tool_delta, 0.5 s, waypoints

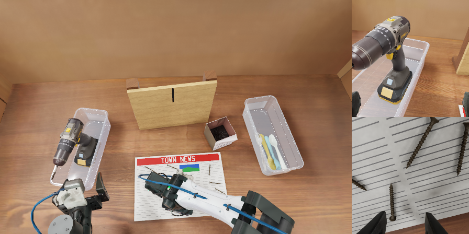R 7 895 120, 4 100 -3, 97 -5 -24, 35. L -288 724 171, -20 24 95, 98 -2 21, 95. Camera 933, -1 88 47, 100 1 0

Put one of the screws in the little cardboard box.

R500488490504501502501 L500500500500500500500
